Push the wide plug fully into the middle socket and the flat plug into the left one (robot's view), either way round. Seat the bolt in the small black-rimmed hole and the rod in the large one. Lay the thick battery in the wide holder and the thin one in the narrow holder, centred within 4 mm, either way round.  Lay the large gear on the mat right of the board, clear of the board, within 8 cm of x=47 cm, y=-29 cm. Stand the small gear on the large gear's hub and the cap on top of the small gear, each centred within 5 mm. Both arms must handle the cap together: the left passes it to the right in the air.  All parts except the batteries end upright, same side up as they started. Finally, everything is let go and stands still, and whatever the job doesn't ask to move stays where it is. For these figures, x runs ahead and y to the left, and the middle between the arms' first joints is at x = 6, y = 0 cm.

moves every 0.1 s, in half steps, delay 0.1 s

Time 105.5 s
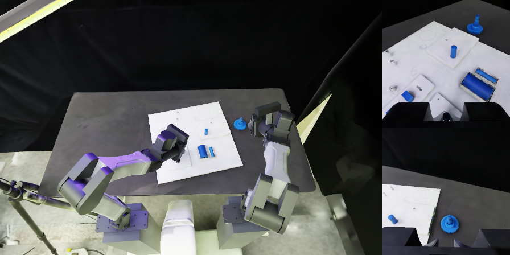C556 R563697387470542586595501532026 L488722367551559563578500437010

L498506502
L498506502
L496508500
L496508500
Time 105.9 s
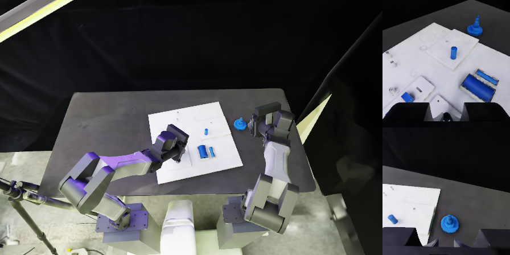C556 R563697387470542586595501532026 L488722368551558564578500437010

L494508499
L496506500
L498504500
hold
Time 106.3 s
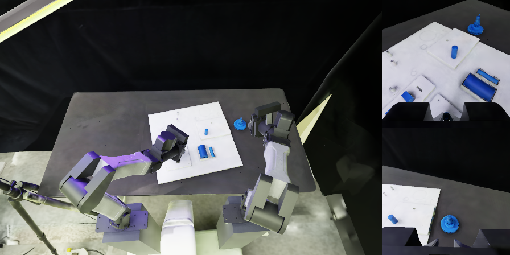C556 R563697387470542586595501532026 L488722368551558564578500437010

hold
L498502498
L498504496
L498502496
L498502498
L498502498
L498502498
L498502498
L498502498
L498502498
L498502498
L498502498
L498502498
L498502498
L498502498
L494506495
L490510495
L487510493
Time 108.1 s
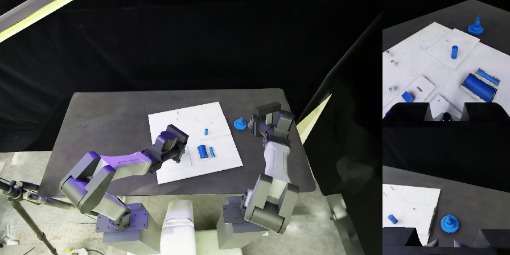C556 R563697387470542586595501532026 L488722368551558564578500438010

L485512489
L487512487
L489512485
L493506489495500506491
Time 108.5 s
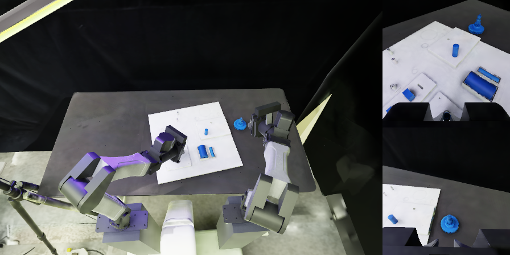C556 R563697387470542586595501532026 L487723367551557564578499438010

L495508491491500507491
L497508494487500511491
L500510496483500514491
L500512496485500513491
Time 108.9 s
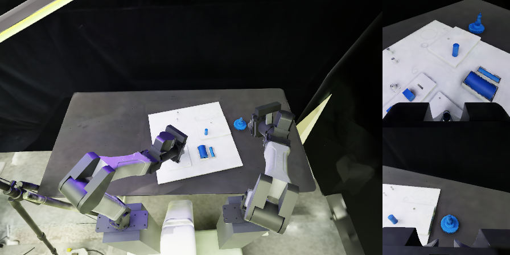C556 R563697387470542586595501532026 L487723367550559563578499438010

L498512496489500509491
L496508496493500505491
L498508496495500506491
L499508494495502506491
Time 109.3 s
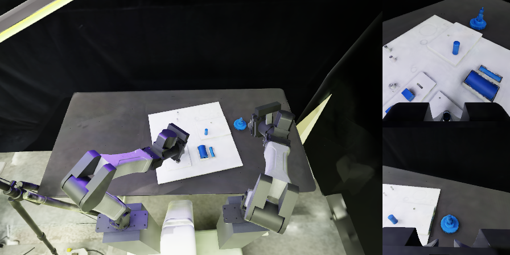C556 R563697387470542586595501532026 L487724368549563561578499438010

L498508496495502506491
L496508496
L496508496
L496506496
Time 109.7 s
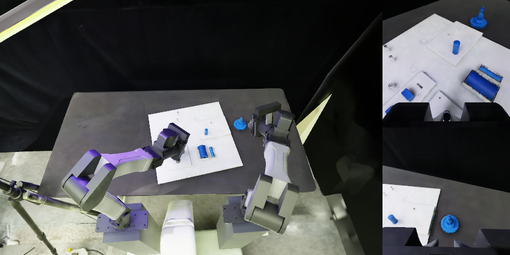C556 R563697387470542586595501532026 L487724368548564560578499438010

L496506496
L496506496
L496506496
L496506498
L496506498
L496506498
L496504496
L496504496
L496504496
L496504498
L496504498
L496504498
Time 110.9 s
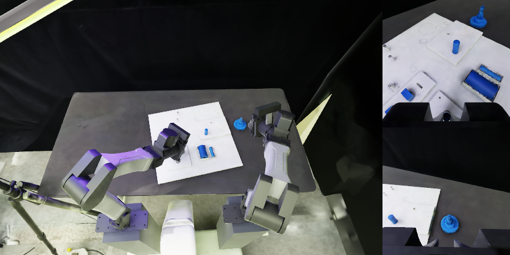C556 R563697387470542586595501532026 L487724368548564560578500438010

L496504496
L496504496
L496504496
L496504498
L498508496496500504491
L498512496493500507491
L500512496489500509491
L500514500487500511491
L500512500487498511491
L500510502487498509491
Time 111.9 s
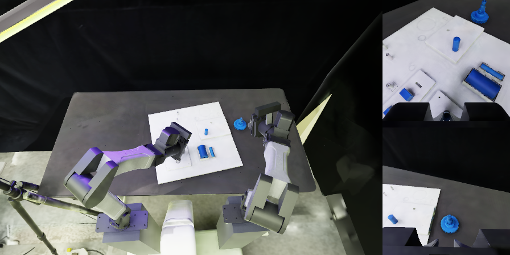C556 R563697387470542586595501532026 L487725368546569557578500437010

L500508502491498505491
L500508502496498504491
L500508500
L500508500500498498491
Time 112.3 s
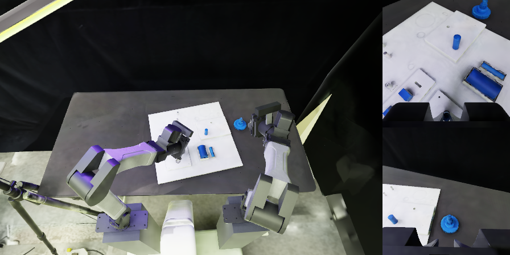C556 R563697387470542586595501532026 L487725368544572554578500437009

L500504500
L502500502
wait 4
L504496502
L506492505
L506492505502500500517
L506492505502500500517
L506492505502498498516
L500500500500500500500
